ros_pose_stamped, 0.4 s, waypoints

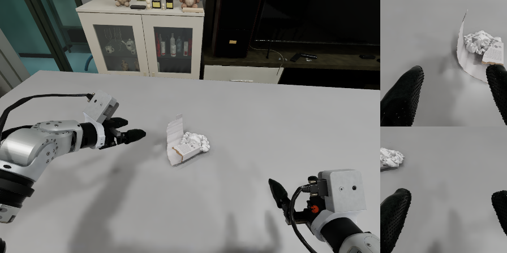R 260 -182 119, 93 12 -35, 13 -99 0, 77. L 384 177 130, 70 -55 -46, -60 -80 5, 58. Camera 68 32 451, 72 0 -70, 4 -100 3
right_pose: {position: {x: 0.2603, y: -0.1823, z: 0.1188}, orientation: {x: -0.819, y: -0.054, z: -0.569, w: 0.037}}
right_gripper: {position: 0.0771}
left_pose: {position: {x: 0.3840, y: 0.1775, z: 0.1302}, orientation: {x: 0.815, y: -0.257, z: 0.485, w: 0.185}}
left_gripper: {position: 0.0578}

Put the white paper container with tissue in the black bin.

right_pose: {position: {x: 0.2604, y: -0.1822, z: 0.1189}, orientation: {x: -0.819, y: -0.053, z: -0.570, w: 0.038}}
right_gripper: {position: 0.0777}
left_pose: {position: {x: 0.4057, y: 0.1372, z: 0.1219}, orientation: {x: 0.797, y: -0.319, z: 0.466, w: 0.214}}
left_gripper: {position: 0.0584}
